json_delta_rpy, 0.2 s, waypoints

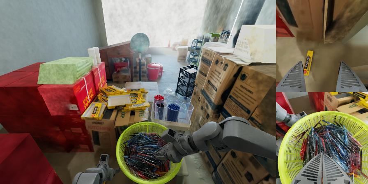R 385 -65 68, 27 52 -81, 89 -46 0, 0. L 428 231 -183, 50 0 -86, 0 -100 0, 119. Base. Camera 39 26 670, 86 1 -51, 0 -100 -1

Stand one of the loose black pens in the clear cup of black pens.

{"right": {"position": {"x": -9.2, "y": 0.1, "z": -18.4}, "rotation": {"roll": -0.7, "pitch": 1.0, "yaw": 3.3}, "grip": 0.08}, "left": {"rotation": {"roll": 0.0, "pitch": 0.1, "yaw": 0.0}}}
